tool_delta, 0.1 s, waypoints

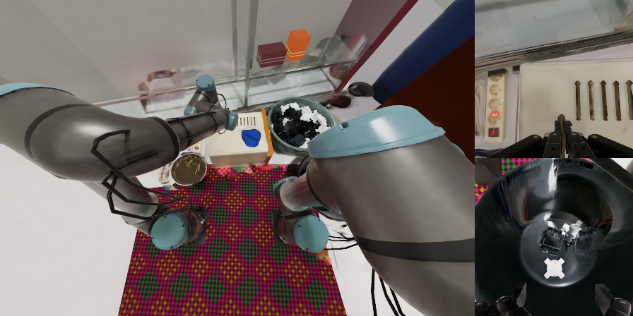R 582 653 151, 0 100 -1, 10 1 100, 87. L -129 692 529, 2 99 12, 100 -2 2, 6. Camera 747, -1 93 38, 100 1 0

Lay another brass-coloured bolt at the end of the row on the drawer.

R499500500500500500501 L547510537500500501494
